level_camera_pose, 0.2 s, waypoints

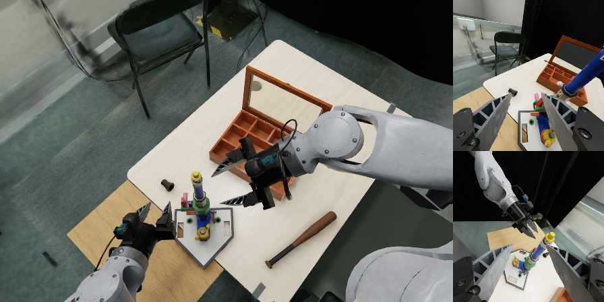R -12 594 234, -83 54 -15, -31 -22 93, 55. L -162 734 240, 17 47 87, 97 -25 -5, 50. Camera 902, 0 88 47, 100 0 0
R497649309417554485469478593055 L460683310517547587597475495050

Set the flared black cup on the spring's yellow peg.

R497656306417553485473483595056 L458684310514550585596474500052
